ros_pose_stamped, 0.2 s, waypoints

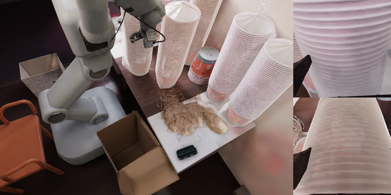R 247 -86 318, 8 55 -83, -99 15 0, 100. L 259 34 323, -5 -97 -22, -100 5 0, 100. Camera -90 -791 919, 27 49 -83, 89 -45 2
right_pose: {position: {x: 0.2472, y: -0.0857, z: 0.3177}, orientation: {x: -0.622, y: 0.726, z: 0.192, w: 0.221}}
right_gripper: {position: 0.1004}
left_pose: {position: {x: 0.2594, y: 0.0336, z: 0.3227}, orientation: {x: 0.537, y: -0.568, z: 0.429, w: 0.453}}
left_gripper: {position: 0.1004}

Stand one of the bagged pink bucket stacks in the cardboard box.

right_pose: {position: {x: 0.2477, y: -0.0750, z: 0.3329}, orientation: {x: -0.626, y: 0.716, z: 0.202, w: 0.233}}
right_gripper: {position: 0.1002}
left_pose: {position: {x: 0.2534, y: 0.0279, z: 0.3390}, orientation: {x: 0.527, y: -0.569, z: 0.434, w: 0.459}}
